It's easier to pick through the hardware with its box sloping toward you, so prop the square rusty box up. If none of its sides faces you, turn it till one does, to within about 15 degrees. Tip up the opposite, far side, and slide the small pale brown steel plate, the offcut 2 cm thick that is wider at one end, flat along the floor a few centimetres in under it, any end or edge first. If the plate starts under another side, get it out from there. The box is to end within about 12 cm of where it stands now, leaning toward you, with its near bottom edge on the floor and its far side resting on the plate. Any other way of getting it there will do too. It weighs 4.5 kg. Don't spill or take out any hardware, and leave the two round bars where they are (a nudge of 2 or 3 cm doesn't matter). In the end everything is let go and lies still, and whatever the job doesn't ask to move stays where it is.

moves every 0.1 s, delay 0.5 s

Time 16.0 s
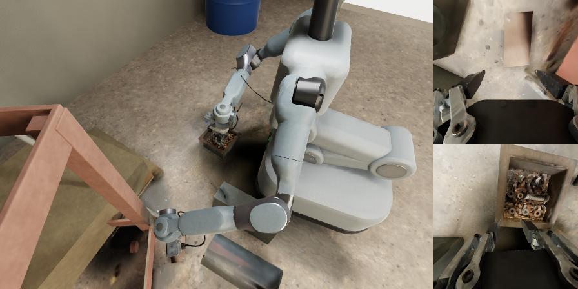C555 R505754430503599515547486587046e543662499 L453763307498599514401500487100e539652300

L498499500
hold
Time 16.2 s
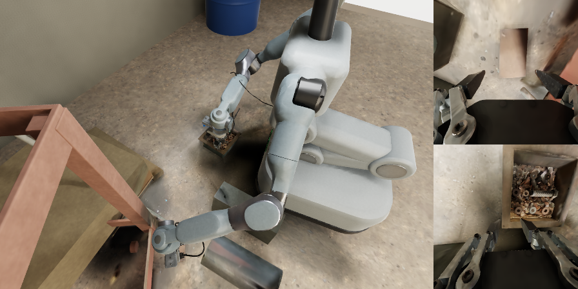C555 R504758426506599515554484583046e541663493 L452769299498599514401500485100e536655303

hold
hold
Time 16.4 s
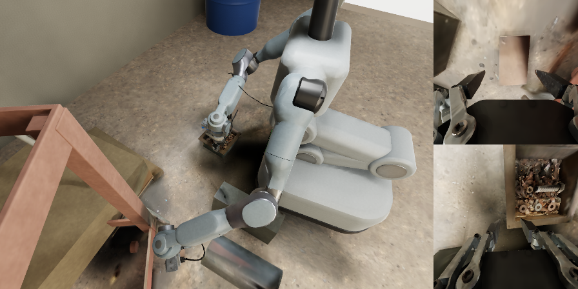C555 R503760424507599515559483579046e538661491 L452773297499599514401501484100e534659307

R501506503 L497506500
R502511504 L496512500
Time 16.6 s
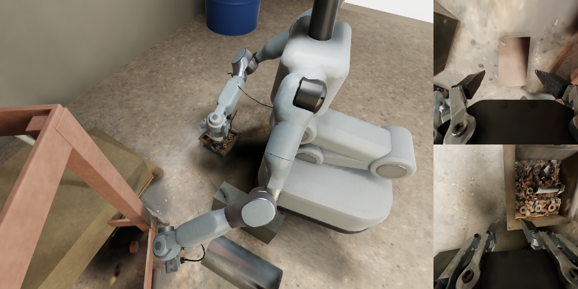C555 R502760425507598516559483579046e538660490 L452773297498599514401501484100e533659308

R503518505500501500500 L497520502501501499500
R503522507e499499499 L498525502e479510522
R502521507e497497499 L499522502e483509520
R499516507 L500518504
